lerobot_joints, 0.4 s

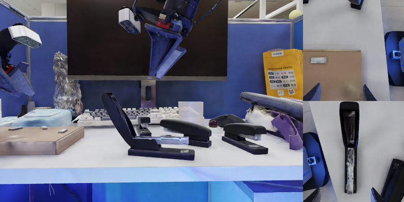R joints 34 113 109 -68 -14 -41, 344 -14 158, 6 35 -93, 98 -22 -2, 55. L joints 11 112 92 -76 43 101, 364 253 118, 1 -71 -71, -100 -4 1, 46. Camera -32 -5 117, 100 1 -4, 1 -100 0
{"right_j1.pos": 33.8, "right_j2.pos": 113.3, "right_j3.pos": 108.8, "right_j4.pos": -67.8, "right_j5.pos": -14.4, "right_j6.pos": -40.7, "right_grip.pos": 63, "left_j1.pos": 10.7, "left_j2.pos": 112.2, "left_j3.pos": 92.2, "left_j4.pos": -76.2, "left_j5.pos": 42.9, "left_j6.pos": 101.5, "left_grip.pos": 52}

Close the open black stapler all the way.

{"right_j1.pos": 39.6, "right_j2.pos": 127.3, "right_j3.pos": 125.4, "right_j4.pos": -68.9, "right_j5.pos": -11.8, "right_j6.pos": -34.5, "right_grip.pos": 58, "left_j1.pos": 10.7, "left_j2.pos": 112.2, "left_j3.pos": 92.1, "left_j4.pos": -76.2, "left_j5.pos": 43.0, "left_j6.pos": 101.5, "left_grip.pos": 53}
